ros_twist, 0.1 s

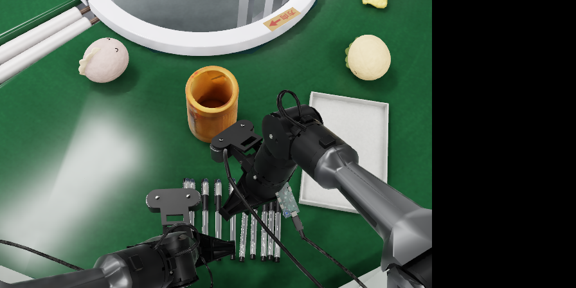R 290 -82 80, -10 16 -98, -66 73 19, 25. L 228 30 39, 34 -4 -94, -3 100 -5, 5. Camera 7 -9 850, 45 -1 -89, 0 -100 2

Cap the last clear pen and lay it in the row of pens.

right_twist: {linear: {x: 0.006, y: -0.012, z: -0.002}, angular: {x: -0.03, y: -0.01, z: 0.02}}
right_gripper: {position: 0.026}
left_twist: {linear: {x: 0.005, y: 0.000, z: -0.001}, angular: {x: 0.00, y: 0.02, z: 0.02}}
left_gripper: {position: 0.000}
